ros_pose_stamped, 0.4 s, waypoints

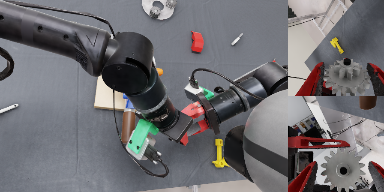R 220 4 259, -33 84 -43, -33 -53 -78, 61. L 215 17 257, -33 -53 -78, 61 51 -60, 52. Camera 153 198 700, 31 -25 -92, -10 -97 24
right_pose: {position: {x: 0.2197, y: 0.0043, z: 0.2593}, orientation: {x: -0.843, y: 0.066, z: 0.233, w: 0.480}}
right_gripper: {position: 0.0611}
left_pose: {position: {x: 0.2151, y: 0.0172, z: 0.2566}, orientation: {x: -0.370, y: -0.868, z: 0.327, w: 0.050}}
left_gripper: {position: 0.0519}

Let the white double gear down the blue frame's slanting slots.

right_pose: {position: {x: 0.2280, y: -0.0152, z: 0.2675}, orientation: {x: -0.845, y: 0.070, z: 0.229, w: 0.479}}
right_gripper: {position: 0.0617}
left_gripper: {position: 0.0116}
